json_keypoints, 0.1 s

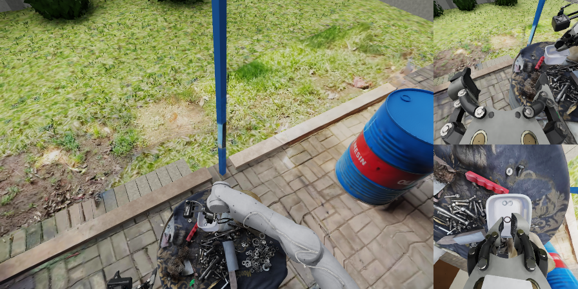R 573 25 91, 11 21 -97, 89 -46 0, 14. L 456 338 194, 92 -27 -28, -29 -96 0, 121. Camera 222 125 1115, 56 -23 -79, -38 -93 0
{"right": {"points": [560.0, -0.5, 207.3, 558.0, 32.7, 90.8, 588.5, 17.0, 90.9]}, "left": {"points": [345.4, 371.0, 227.0, 435.9, 270.7, 193.8, 476.0, 405.4, 193.7]}}

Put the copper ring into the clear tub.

{"right": {"points": [560.2, 6.6, 172.3, 559.9, 39.9, 55.9, 587.7, 25.3, 55.9]}}
